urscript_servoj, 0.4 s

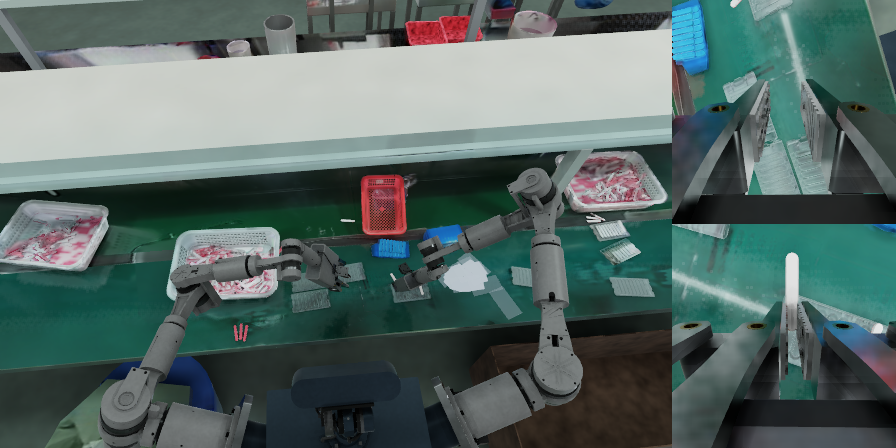R joints 0 61 -19 -106 55 48 89, 433 -223 70, 35 15 -92, 37 -93 -1, 7. L joints 12 91 -35 -90 -64 82 14, 414 -41 168, 13 -41 -90, -94 25 -25, 21. Camera -144 17 1295, 56 -4 -83, -8 -100 -1
servoj([-0.0037, 1.0649, -0.3329, -1.8496, 0.9660, 0.8388, 1.5492]) # right
rq_move(234) # right
servoj([0.2071, 1.5829, -0.6108, -1.5640, -1.1183, 1.4246, 0.2362]) # left
rq_move(189) # left

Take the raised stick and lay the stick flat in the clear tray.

servoj([-0.1772, 0.9874, -0.2320, -1.8185, 1.0196, 0.9706, 1.6655]) # right
rq_move(247) # right
rq_move(185) # left
